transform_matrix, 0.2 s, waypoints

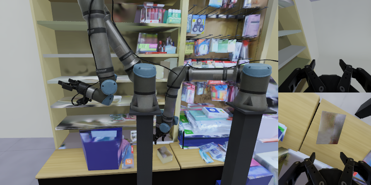R 422 124 100, 1 0 -100, -53 85 -1, 87. L 137 779 740, 19 93 33, -98 19 3, 87. Camera -716 333 887, 97 -2 -25, -2 -100 0
right matrix: -0.846 -0.533 0.010 0.422 -0.533 0.846 0.001 0.124 -0.009 -0.005 -1.000 0.100; gripper: 0.087
left matrix: 0.031 -0.981 0.191 0.137 0.327 0.191 0.926 0.779 -0.945 0.033 0.327 0.740; gripper: 0.087

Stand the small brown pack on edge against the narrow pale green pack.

right matrix: -0.849 -0.528 0.005 0.419 -0.529 0.849 0.000 0.121 -0.004 -0.002 -1.000 0.085; gripper: 0.052
left gripper: 0.088
